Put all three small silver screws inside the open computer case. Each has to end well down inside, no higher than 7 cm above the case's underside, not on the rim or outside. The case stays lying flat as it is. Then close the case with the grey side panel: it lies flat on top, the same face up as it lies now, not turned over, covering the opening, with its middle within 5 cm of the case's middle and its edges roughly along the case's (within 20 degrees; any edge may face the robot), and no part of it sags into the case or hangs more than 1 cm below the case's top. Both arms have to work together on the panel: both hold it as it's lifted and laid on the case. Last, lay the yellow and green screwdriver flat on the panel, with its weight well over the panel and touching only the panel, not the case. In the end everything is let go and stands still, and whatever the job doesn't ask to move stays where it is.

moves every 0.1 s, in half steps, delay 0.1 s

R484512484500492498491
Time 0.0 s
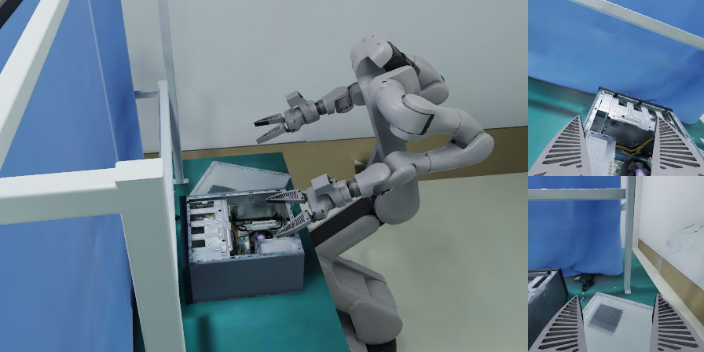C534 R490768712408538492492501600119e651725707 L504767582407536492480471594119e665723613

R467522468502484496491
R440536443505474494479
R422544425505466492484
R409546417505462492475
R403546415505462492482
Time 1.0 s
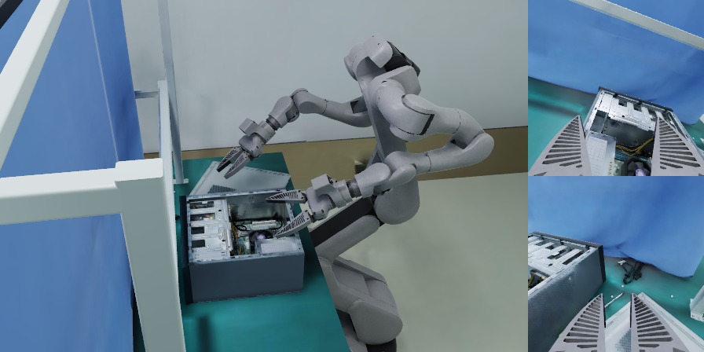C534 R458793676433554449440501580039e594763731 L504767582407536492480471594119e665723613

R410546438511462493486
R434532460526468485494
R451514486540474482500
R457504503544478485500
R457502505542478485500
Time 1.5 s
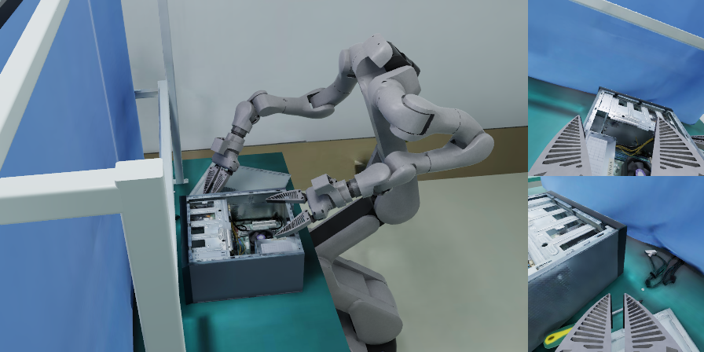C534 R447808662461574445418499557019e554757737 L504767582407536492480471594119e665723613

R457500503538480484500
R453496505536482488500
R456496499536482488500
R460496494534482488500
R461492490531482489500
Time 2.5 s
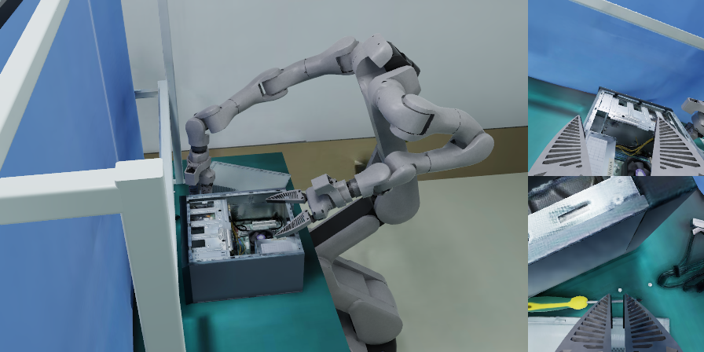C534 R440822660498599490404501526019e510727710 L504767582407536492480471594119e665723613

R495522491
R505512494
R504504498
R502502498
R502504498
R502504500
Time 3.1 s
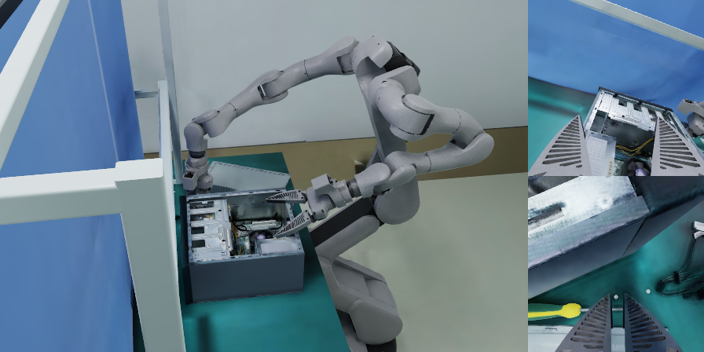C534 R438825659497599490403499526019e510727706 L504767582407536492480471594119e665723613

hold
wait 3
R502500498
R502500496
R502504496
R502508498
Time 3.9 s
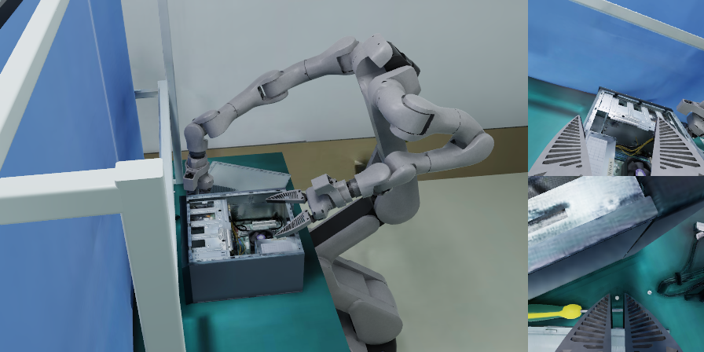C534 R439825658497599490403500525019e511727706 L504767582407536492480471594119e665723613

R500512500
R500508500
R500506498
R500506498
R500506498e496492500
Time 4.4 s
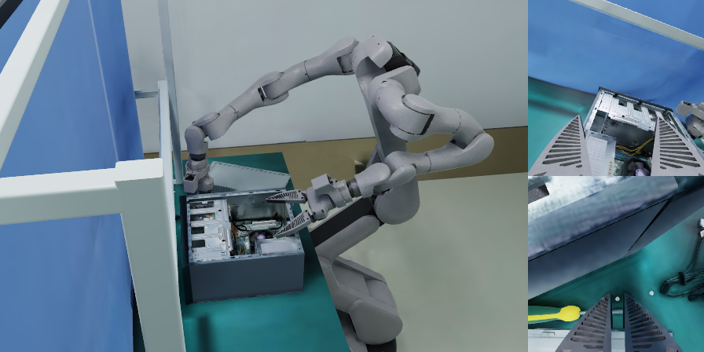C534 R439828658497599490403500525019e511727705 L504767582407536492480471594119e665723613

Re494492501
R500500500
R500500500
hold
hold
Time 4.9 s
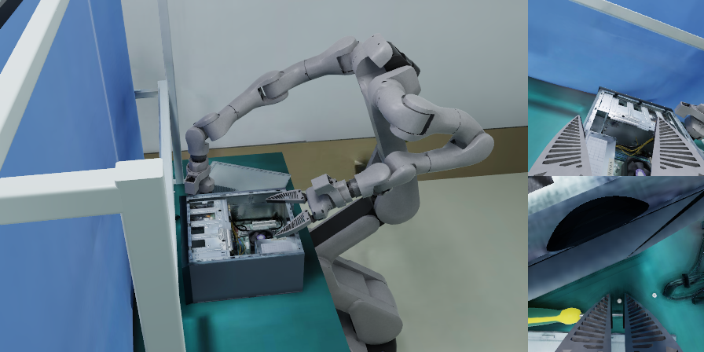C534 R440829658497599490403499525019e511727705 L504767582407536492480471594119e665723613

R500498502
R500496502
R500496502500502498481
R500496502500500498481
R496496500500500500495
R496496498500500502495
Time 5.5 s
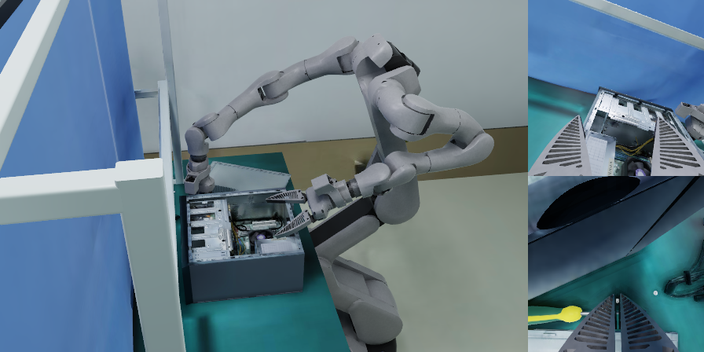C534 R440829658498599490403501526005e511727705 L504767582407536492480471594119e665723613

R496496498500500502495
R498476498
R498458500
R500446522
R505444543
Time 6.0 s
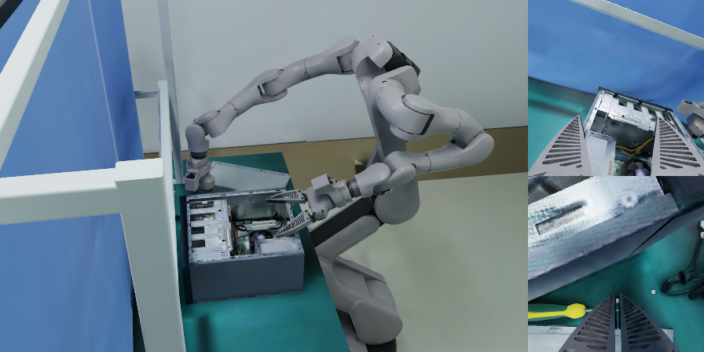C534 R441824658498599490403500525005e510725708 L504767582407536492480471594119e665723613

R502466536
R498486516
R498496502
R498496498
R498496498
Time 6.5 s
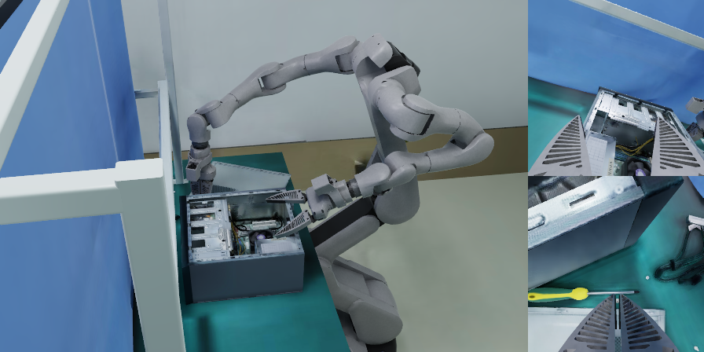C534 R441819664497599490403500526005e509723716 L504767582407536492480471594119e665723613

R498496498
R500496498
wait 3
R500476500
R500452500
R506418503500492500495
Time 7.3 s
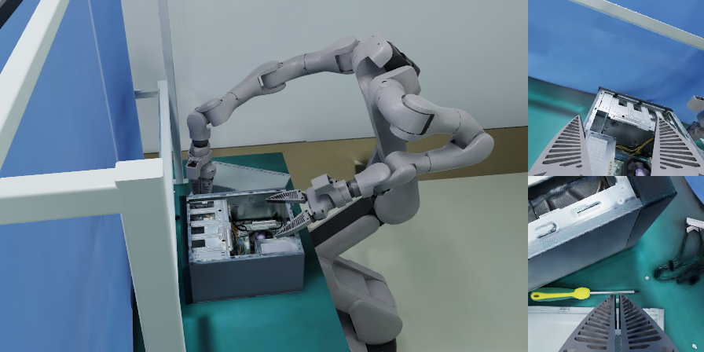C534 R442815663498599490403500526005e508721717 L504767582407536492480471594119e665723613

R515394506500484500495
R515378506498478502495e478410556
R517372506498476502495e480400554
R523372489497474506495
R548384471498474504495
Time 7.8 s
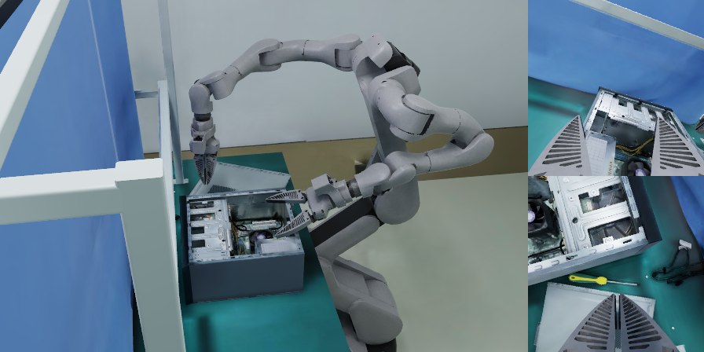C534 R448789663501599488400502509005e504705727 L504767582407536492480471594119e665723613

R576426450500480502495
R588458435500486502495e491462487
R597484420500486502495e489478469
R592494420502488502495
R596500416500488500495
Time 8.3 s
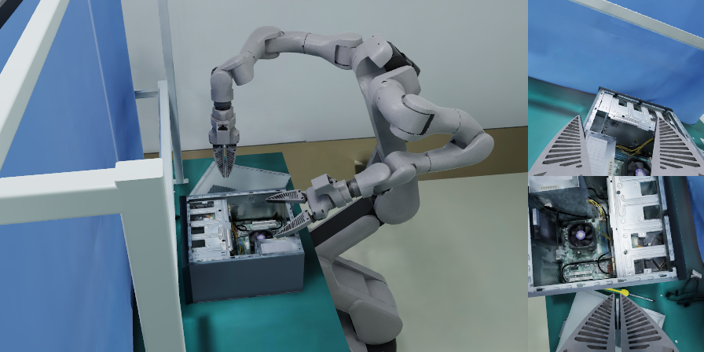C534 R468775647501599487400501494005e501694726 L504767582407536492480471594119e665723613

R598506418500488500495
R581526427500488504495
R572550430500488504495e497500441
R551584455502494502495
R527604473
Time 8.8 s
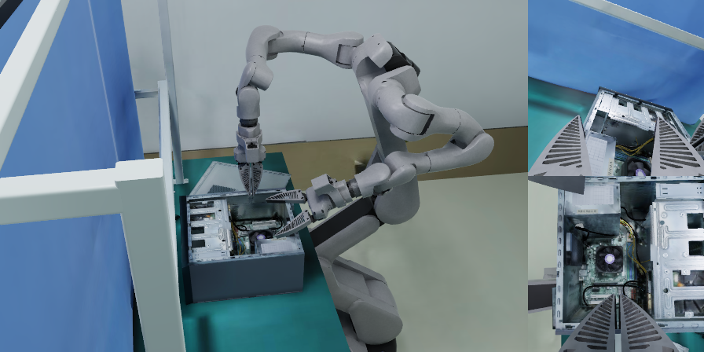C534 R489782629502599486401500486005e500690713 L504767582407536492480471594119e665723613

R523614489
R517614492e509546495
R511598493e506526497
R505576491
R505572494
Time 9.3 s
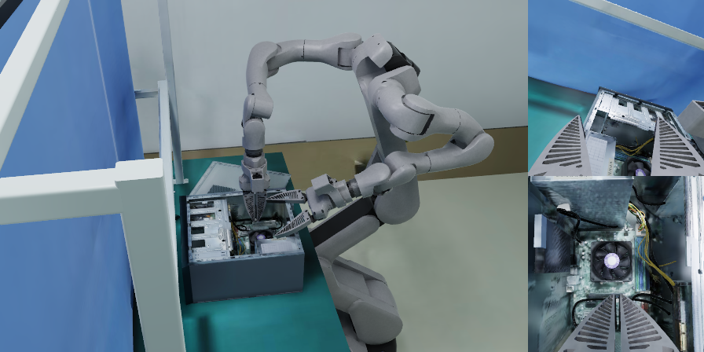C534 R492806627502599487401500486005e501702709 L504767582407536492480471594119e665723613

R504576498
R504566498e505520494
R506556497e503512494
R501528492
R500510496
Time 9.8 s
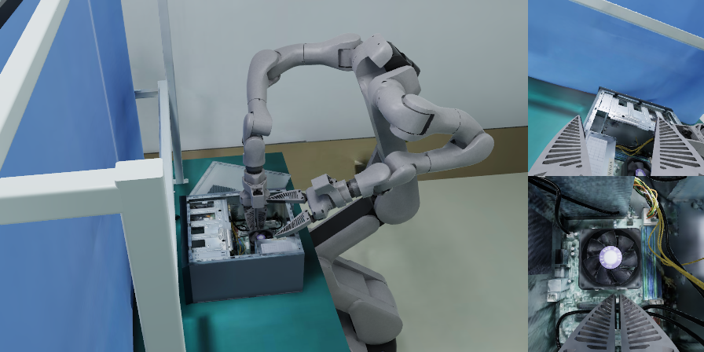C534 R492821626502599487401500486005e503708708 L504767582407536492480471594119e665723613

R504506500500498500515
R504506500500498500515
R504506500500498500513
R502504500
R502504500
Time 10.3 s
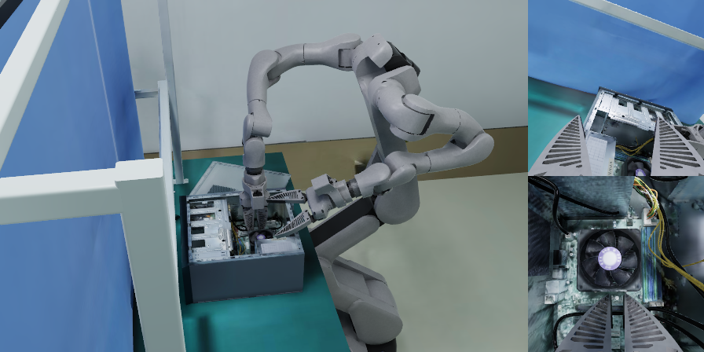C534 R492822626502599487401500485019e503708708 L504767582407536492480471594119e665723613

hold
hold
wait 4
R500474500
R500448500
R494420499
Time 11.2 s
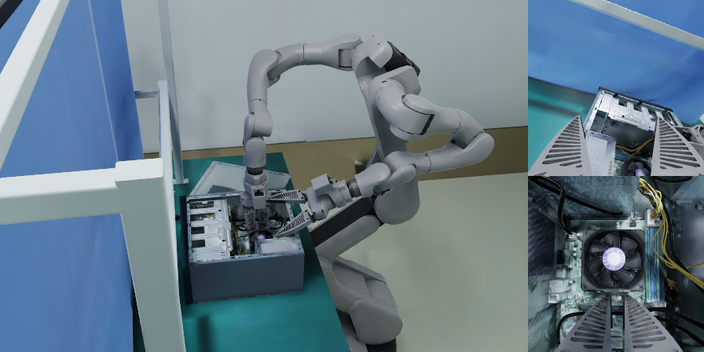C534 R493820626503599487401501484019e502706708 L504767582407536492480471594119e665723613

R492408503
R487388507e487414511
R485372508e489396513
R472362517
R469364527
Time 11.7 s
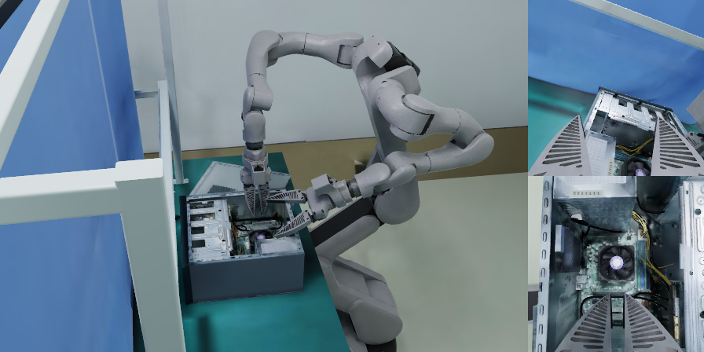C534 R493795627504599487401502484019e500690711 L504767582407536492480471594119e665723613

R461396546498520504500
R453426557495538506500
R444462584497552506500e513474582
R440482602495560506500e523466599
R422480606493566511500
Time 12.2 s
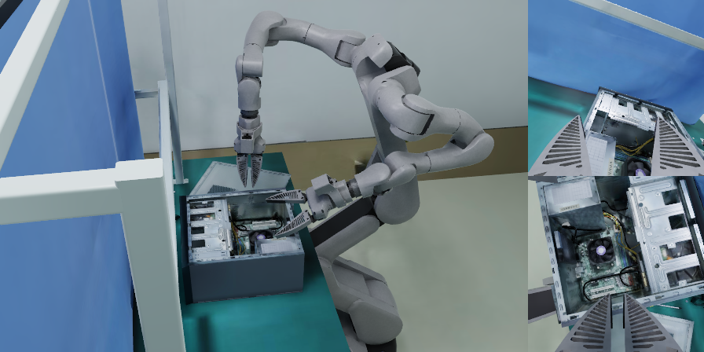C534 R485777642498599485401500512019e502679725 L504767582407536492480471594119e665723613

R417484611493568511500
R419486616493568509500
R421486614491568509500
R421488614491568509500
R423490614491570509500
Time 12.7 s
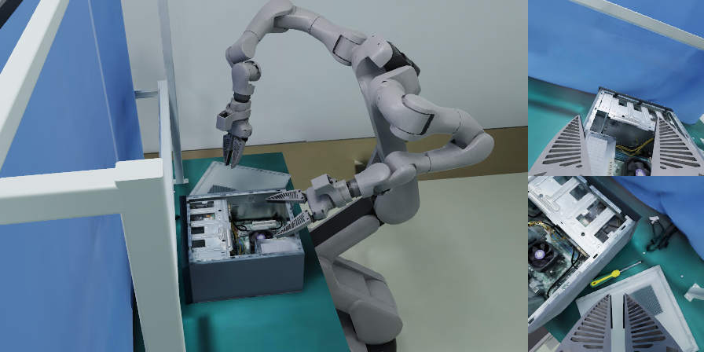C534 R467776671481597486425495566019e512676750 L504767582407536492480471594119e665723613

R416504605491574509500
R411518597491576509500
R403544576493562505500
R403568560496546504500
R408588534496538502500
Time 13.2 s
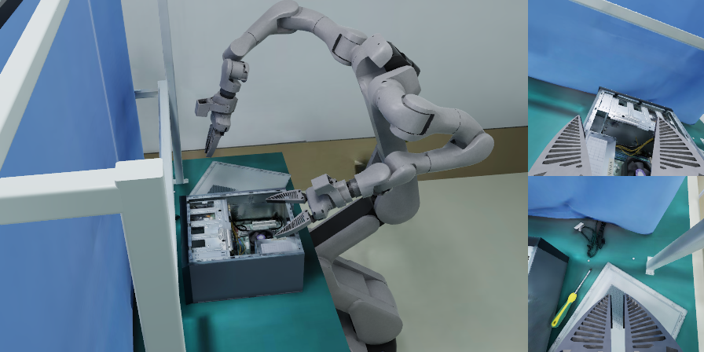C534 R444782694469595495476497597019e519682759 L504767582407536492480471594119e665723613

R411598518498534502500
R413602508498532502500
R413602500496532502500
R422596499496530502500
R430590500498528502500
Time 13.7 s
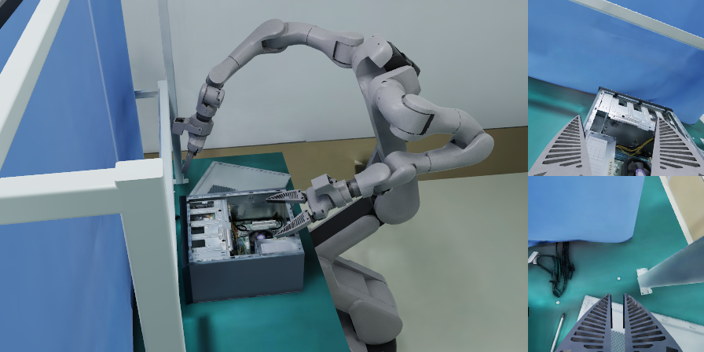C534 R420805700466594503506499600019e510695746 L504767582407536492480471594119e665723613

R450582500498516500500
R468576500
R481562506
R487552505
R496530502
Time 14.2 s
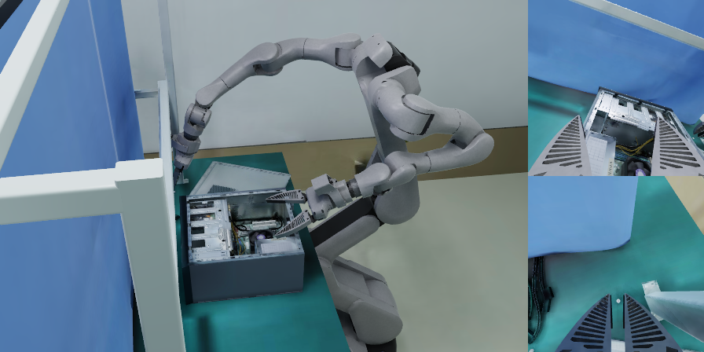C534 R408823701465594505516501599019e506709731 L504767582407536492480471594119e665723613

R504512498
R504502498
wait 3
R504504502
R504508504
R504508504
R502508504
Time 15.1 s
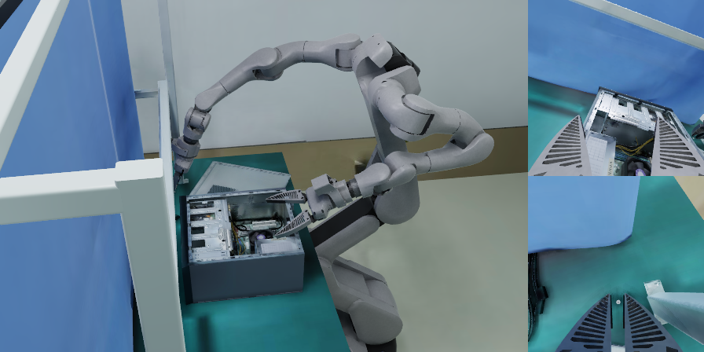C534 R409826701466594505516501599019e506712728 L504767582407536492480471594119e665723613

R500510504
R498508504
R500504500
hold
R498502500
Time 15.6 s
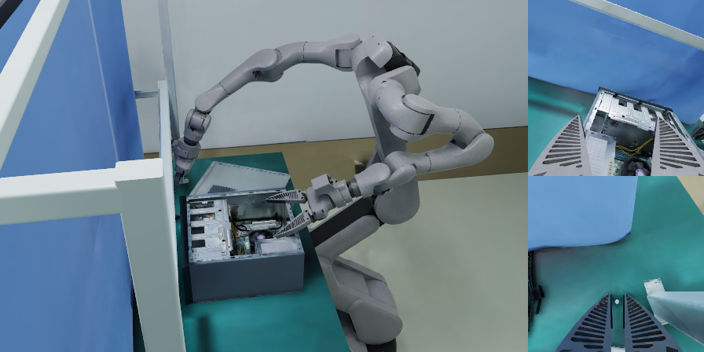C534 R409828702466594504516501599019e506713728 L504767582407536492480471594119e665723613

R500500500
R500500500
R500498500
R500496500
hold
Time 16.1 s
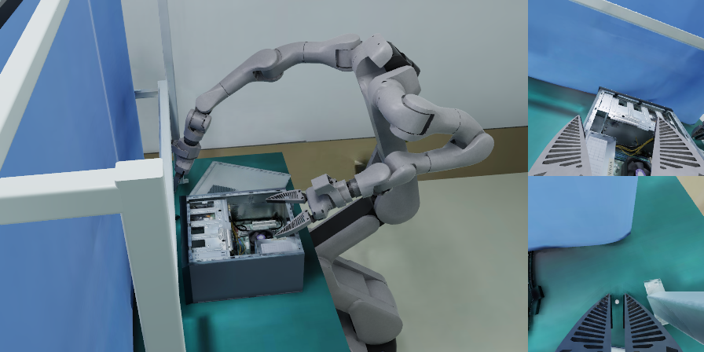C534 R409828702466594505516501599019e506713728 L504767582407536492480471594119e665723613

R500496498500500500480
R500496498500500500480
R498496500
R496496502
R496496502
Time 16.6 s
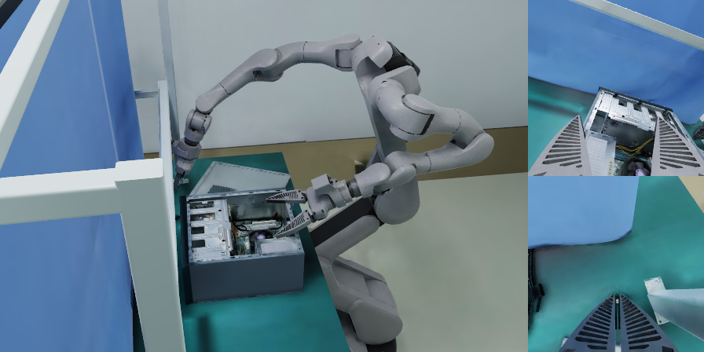C534 R409828701466594505515501599004e506712729 L504767582407536492480471594119e665723613

R496484500
R498472500
R531452493
R560434489
R537450492
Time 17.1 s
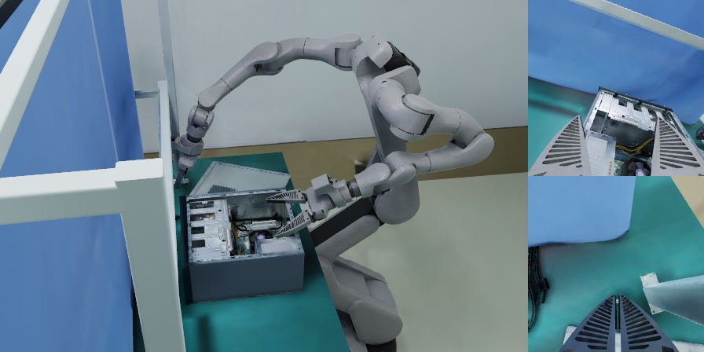C534 R415823701467594506515499599004e507708734 L504767582407536492480471594119e665723613

R504476496
R494492497
R496496496
R496496496
R498498498
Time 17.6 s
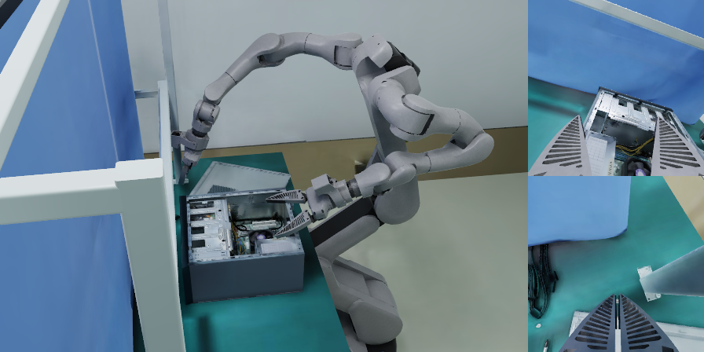C534 R417818701466594505515500599004e508703741 L504767582407536492480471594119e665723613

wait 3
R508476497
R519452492
R540422486500484498496
R558404482502468498496
R572394484504458498496
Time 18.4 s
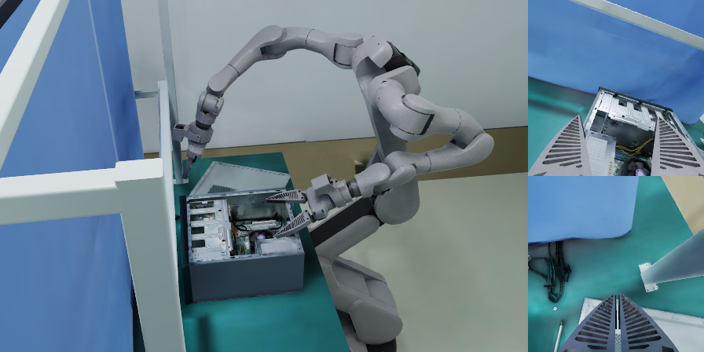C534 R424807697467594502508500600004e510697747 L504767582407536492480471594119e665723613

R580394485504456496496
R585398477506452497496
R586404469506450497496
R590422448507444495496
R590434430507436495496
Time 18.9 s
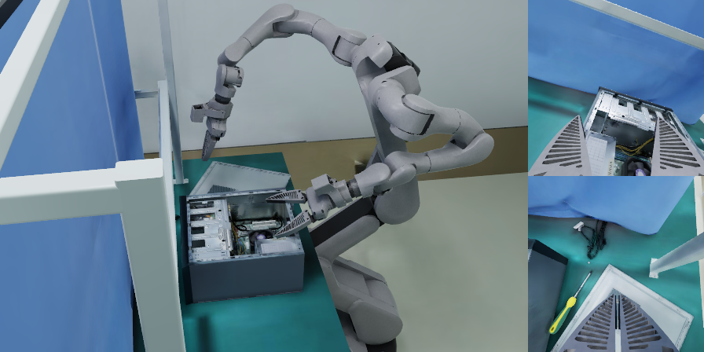C534 R445783689471596493467497594004e516682756 L504767582407536492480471594119e665723613

R590458412507432495496
R587478403509432495496
R588494397509432493496
R586504395509434493496
R590512397509434491496
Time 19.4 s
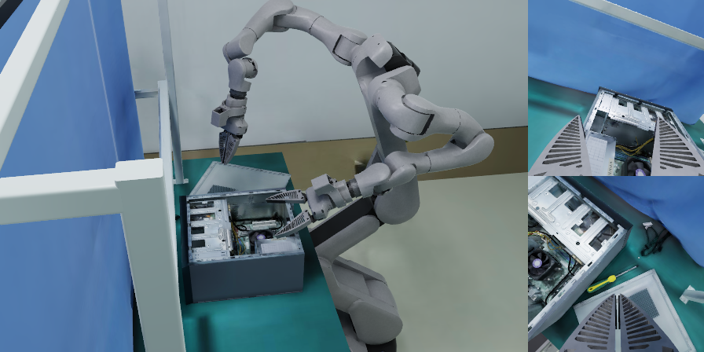C534 R466773665482597484420495560004e510675746 L504767582407536492480471594119e665723613

R590512395509434491496
R592514398509436493496
R592516398509436493496e472496390
R585534409509438491496e482498395
R572544417509440493497
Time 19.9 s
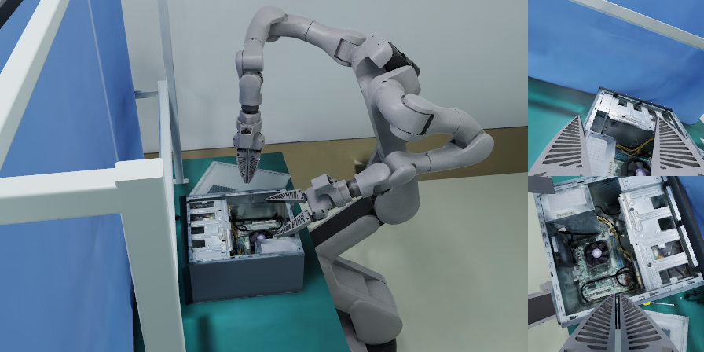C534 R487774637497599483400498506004e501677724 L504767582407536492480471594119e665723613

R553578442506466497497
R540606462502490498497
R528622485e497558472
R523622493e500554480
R511600493
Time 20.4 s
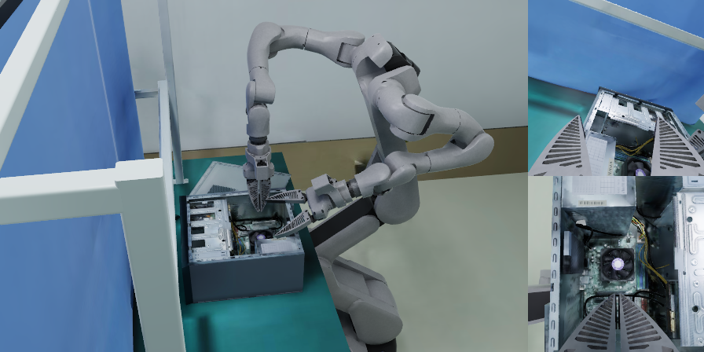C534 R495796626501599486401499486003e500685709 L504767582407536492480471594119e665723613

R508588497
R508584501
R508582503
R506570503
R506560503
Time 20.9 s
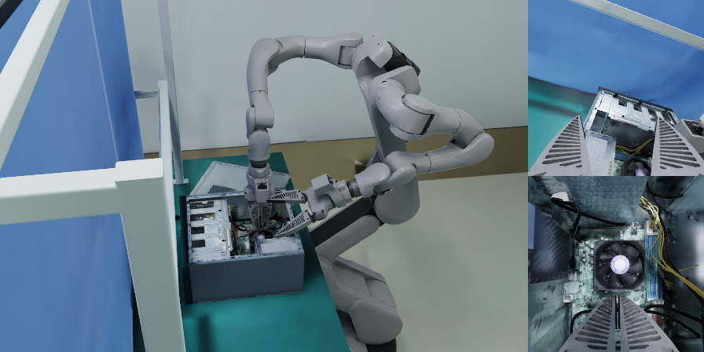C534 R496816625502599486401500486003e500697707 L504767582407536492480471594119e665723613

R506536503
R508518505
R504508504502498498517
R504506504502498498517
R502506504502500500513
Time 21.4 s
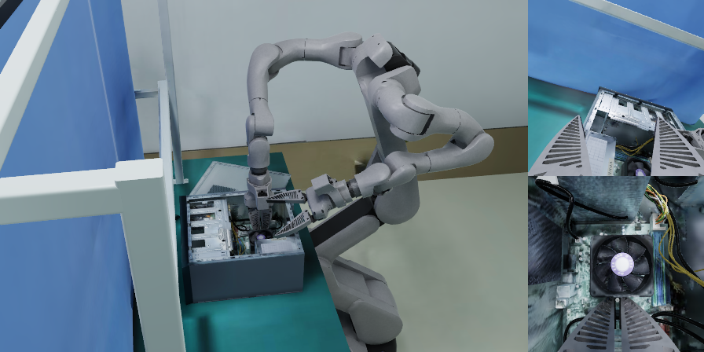C534 R497821625503599486401501485012e501701706 L504767582407536492480471594119e665723613

R500506504
R504504504
R504504504
R504502504
R502502504
hold
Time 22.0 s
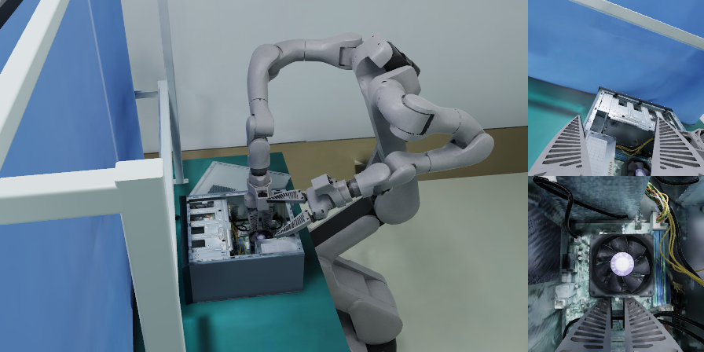C534 R496822625502599487401500485019e501700705 L504767582407536492480471594119e665723613

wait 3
R500476500
R500450500
R492422495
R490410497
R486390500
